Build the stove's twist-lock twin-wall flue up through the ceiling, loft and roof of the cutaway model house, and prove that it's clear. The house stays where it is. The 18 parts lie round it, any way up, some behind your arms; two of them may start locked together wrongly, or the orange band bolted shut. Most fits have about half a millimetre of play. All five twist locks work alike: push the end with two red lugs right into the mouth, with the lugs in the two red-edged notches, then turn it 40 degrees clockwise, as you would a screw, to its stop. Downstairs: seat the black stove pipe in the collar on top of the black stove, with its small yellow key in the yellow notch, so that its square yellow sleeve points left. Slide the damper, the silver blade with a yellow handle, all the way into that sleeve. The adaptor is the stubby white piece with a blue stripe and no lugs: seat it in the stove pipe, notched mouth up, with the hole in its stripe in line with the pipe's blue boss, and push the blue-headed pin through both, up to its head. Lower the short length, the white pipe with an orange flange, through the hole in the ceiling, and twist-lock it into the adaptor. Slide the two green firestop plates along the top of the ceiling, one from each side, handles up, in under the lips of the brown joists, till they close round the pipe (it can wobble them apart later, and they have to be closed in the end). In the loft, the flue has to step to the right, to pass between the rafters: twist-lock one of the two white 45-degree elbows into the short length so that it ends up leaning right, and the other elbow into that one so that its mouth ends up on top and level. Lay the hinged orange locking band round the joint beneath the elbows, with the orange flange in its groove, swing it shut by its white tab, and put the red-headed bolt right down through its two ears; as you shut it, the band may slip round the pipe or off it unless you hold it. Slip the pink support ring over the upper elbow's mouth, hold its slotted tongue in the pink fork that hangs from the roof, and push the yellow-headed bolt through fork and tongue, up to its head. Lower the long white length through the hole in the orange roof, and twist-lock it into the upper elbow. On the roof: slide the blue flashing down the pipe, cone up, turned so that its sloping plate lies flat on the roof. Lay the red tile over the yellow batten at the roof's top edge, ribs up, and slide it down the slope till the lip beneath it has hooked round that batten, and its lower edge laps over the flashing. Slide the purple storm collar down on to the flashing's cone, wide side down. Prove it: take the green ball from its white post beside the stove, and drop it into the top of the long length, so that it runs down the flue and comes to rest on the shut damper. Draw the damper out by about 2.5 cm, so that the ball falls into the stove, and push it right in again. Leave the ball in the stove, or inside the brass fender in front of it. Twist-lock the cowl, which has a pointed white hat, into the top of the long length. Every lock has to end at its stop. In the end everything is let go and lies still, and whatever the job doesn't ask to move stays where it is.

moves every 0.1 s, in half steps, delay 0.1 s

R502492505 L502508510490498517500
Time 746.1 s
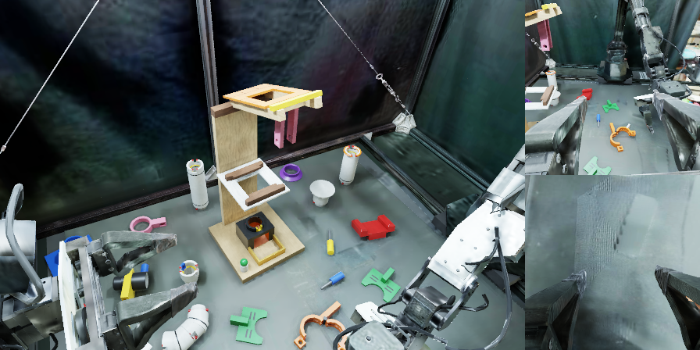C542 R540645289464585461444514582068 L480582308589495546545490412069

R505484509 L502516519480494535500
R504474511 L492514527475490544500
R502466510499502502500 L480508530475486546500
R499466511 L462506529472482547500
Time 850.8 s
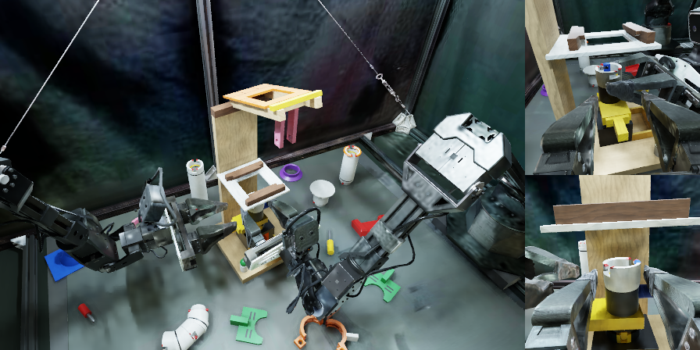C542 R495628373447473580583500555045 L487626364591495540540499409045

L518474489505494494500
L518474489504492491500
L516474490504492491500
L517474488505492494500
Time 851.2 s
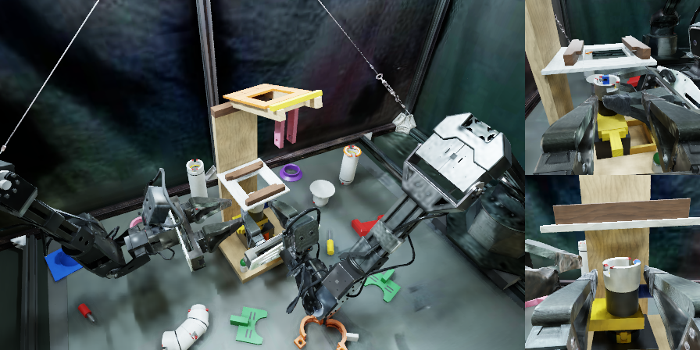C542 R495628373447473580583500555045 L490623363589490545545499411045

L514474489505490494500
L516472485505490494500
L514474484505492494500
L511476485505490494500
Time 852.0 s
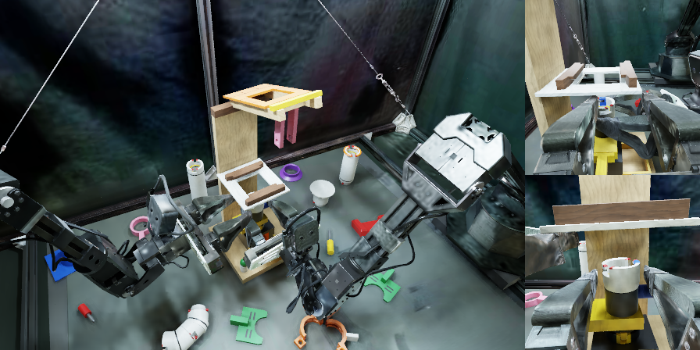C542 R495628373447473580584500555045 L493617361579480558559498419045

L502474481507482494500
L501470478507482494500
L500466476507482494500
L500462476509484495500
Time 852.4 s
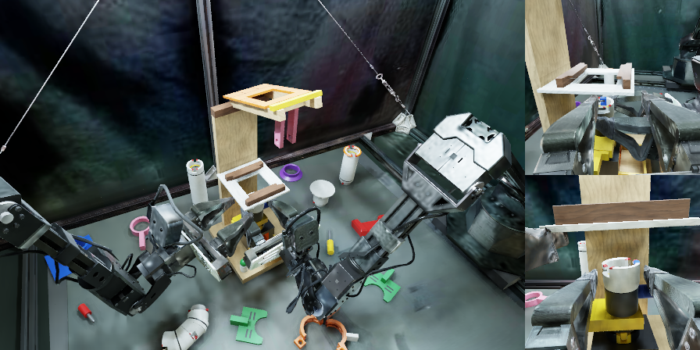C542 R495628373447473580583500555045 L492615359571479567569498427045

L499466478509486495500
L496484480503488497500
L495490482503490499500
L497492483502492501500
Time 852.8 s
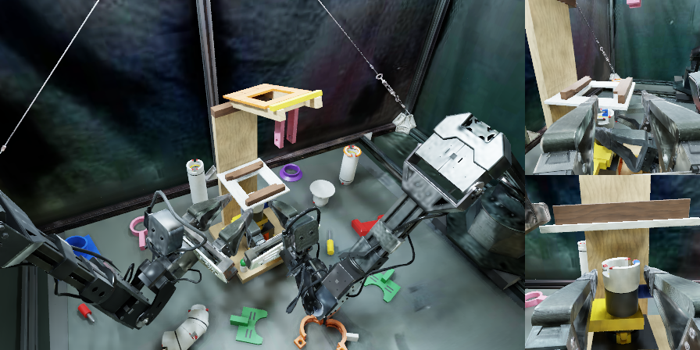C542 R495628373447473580583500555045 L491611357564474572575499433045

L497492483502492501500
L499492484501492503500
L500494480500490504500
L507496485498490504500
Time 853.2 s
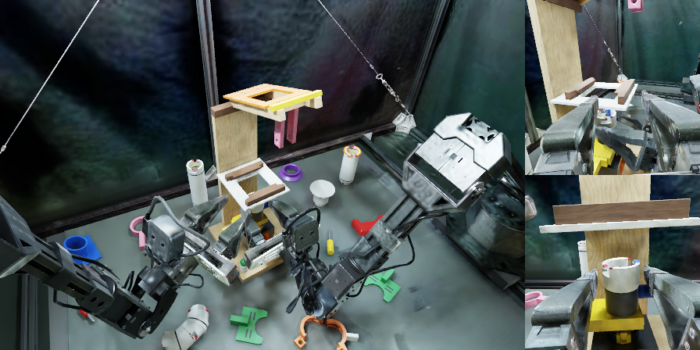C542 R495628373447473580583500555045 L491610355559474576579500439045

L512502492498488504500
L513508500497488503500
L518508508497488503500
L517514510497488503500
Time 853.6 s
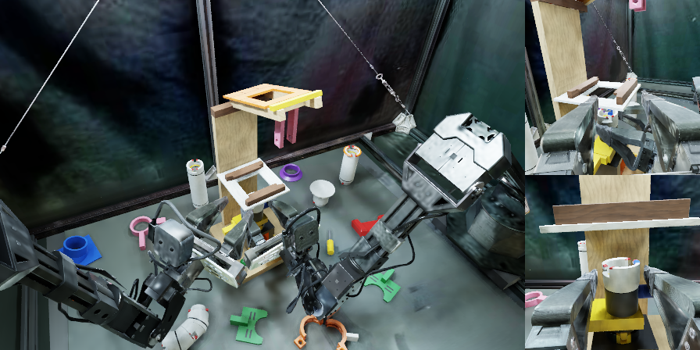C542 R495628373447473580583500555045 L492610355552476582584500446045

L520518509497490503500
L521518507497490503500
L521520507496490505500
L521520507496490505500
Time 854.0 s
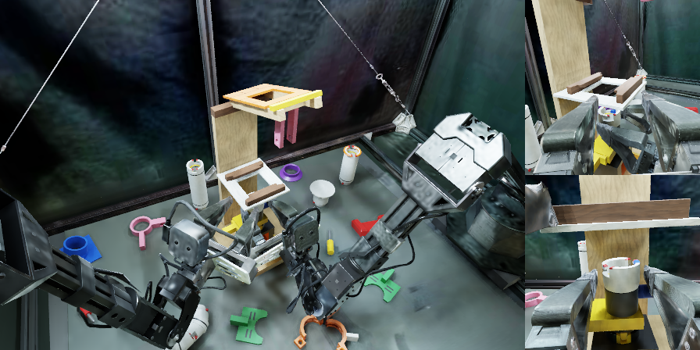C542 R495628373447473580583500555045 L494612357546478586588500453045

L521520507497490503500
L522520506497492503500
L522522506497492503500
L517516501
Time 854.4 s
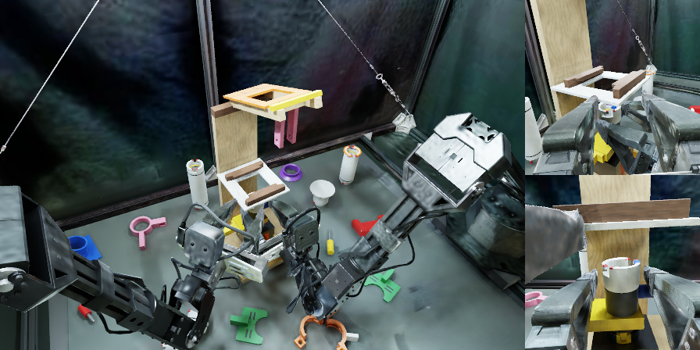C542 R495628373447473580583500555045 L495615359539479590592500460045

L516512499
L514510498497504503500
L514510498497506503500
L513510495497506503500
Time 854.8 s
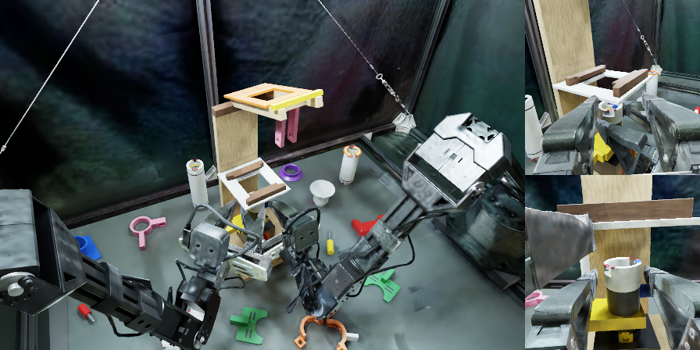C542 R495628373447473580583500555045 L496615359537479590592500462045

L513510495497506503500
L513510495497506503500
L513510495497506503500
L513510495497506503500
L514510493497506503500
L516510494497506503500
L513510495497506503500
L512510497497506503500
L516516499495502502500
L522522501494498504500
L522520501495500502500
L519518498495502502500
L512508497
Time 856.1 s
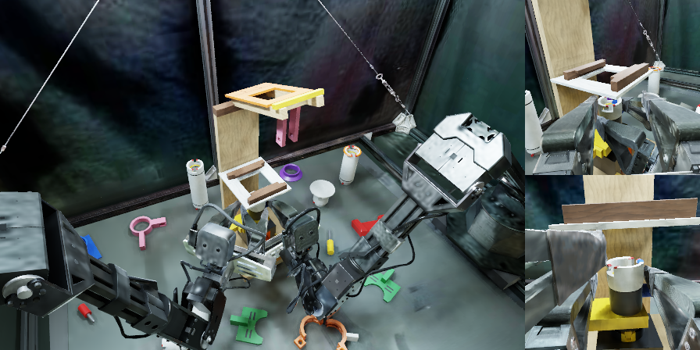C542 R495628373447473580583500555045 L497617360535482592593500464045

L511504494
L511502496
L511504494
L509502495
